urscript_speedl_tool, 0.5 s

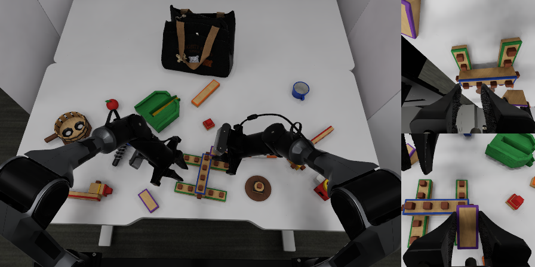R 52 757 314, -61 78 17, 21 -5 98, 31. L -55 755 251, 51 83 -22, 38 1 93, 30. Camera 848, 0 90 45, 100 0 0

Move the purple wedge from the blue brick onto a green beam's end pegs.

speedl(in_tool([-0.001, 0.000, 0.000, 0.01, 0.00, 0.00]), a=5) # right
rq_move(255) # right
speedl(in_tool([0.076, -0.075, -0.010, 0.23, 0.05, 0.38]), a=5) # left
rq_move(116) # left
